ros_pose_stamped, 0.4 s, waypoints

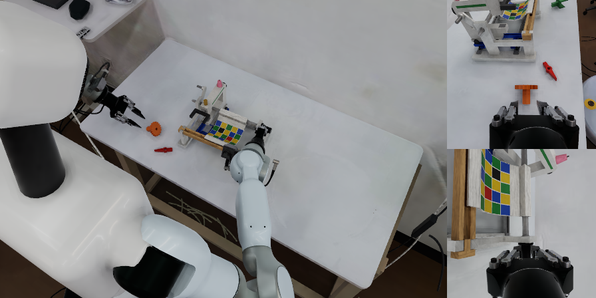R 632 -114 114, 84 23 -49, 50 4 87, 21. L 465 311 58, 25 -58 -77, -96 -22 -15, 39. Camera -99 -422 1183, 46 30 -84, 52 -85 -2
right_pose: {position: {x: 0.6316, y: -0.1143, z: 0.1137}, orientation: {x: 0.555, y: 0.662, z: 0.415, w: 0.285}}
right_gripper: {position: 0.0212}
left_pose: {position: {x: 0.4650, y: 0.3106, z: 0.0579}, orientation: {x: 0.721, y: -0.606, z: 0.300, w: 0.150}}
left_gripper: {position: 0.0393}

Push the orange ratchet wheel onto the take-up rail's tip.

right_pose: {position: {x: 0.6316, y: -0.1144, z: 0.1137}, orientation: {x: 0.558, y: 0.661, z: 0.416, w: 0.281}}
right_gripper: {position: 0.0175}
left_pose: {position: {x: 0.4657, y: 0.3134, z: 0.0499}, orientation: {x: 0.713, y: -0.601, z: 0.320, w: 0.167}}
left_gripper: {position: 0.0397}
